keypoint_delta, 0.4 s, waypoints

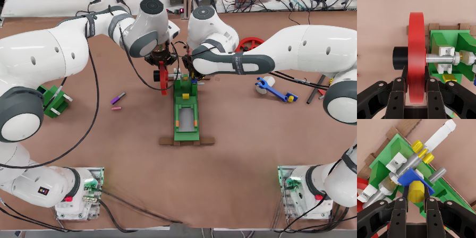R 43 867 509, -6 100 -6, 72 0 -69, 22. L -94 831 539, 0 100 5, 100 0 1, 23. Camera 1042, -3 94 33, 100 3 0

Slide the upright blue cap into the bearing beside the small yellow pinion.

R501501501515500483483500514 L500500500477500500523500501
